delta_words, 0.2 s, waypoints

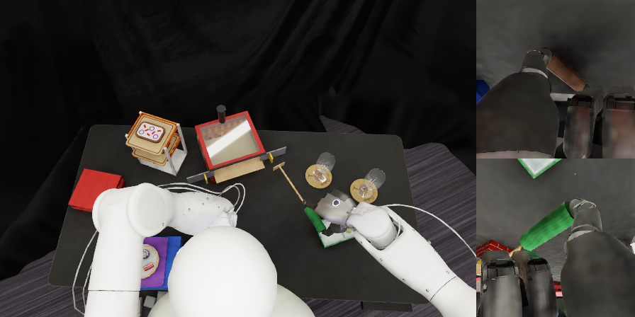R 238 1033 331, -5 99 12, 49 13 -86, 79, tips -59 -53 202, -60 -148 199, -28 -76 99, -8 -78 93, 10 -84 81. L -40 1143 204, 0 100 0, 64 0 -77, 61, tips -51 65 202, -51 140 202, -19 77 101, 2 79 94, 20 86 84. Camera 1165, -1 89 46, 100 1 0

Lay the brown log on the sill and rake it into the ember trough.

R right 0 tipaway 0 close 43t500500500i500500500r500500500 L up 17 away 1 tipaway 0 close 43t500500500i500500500
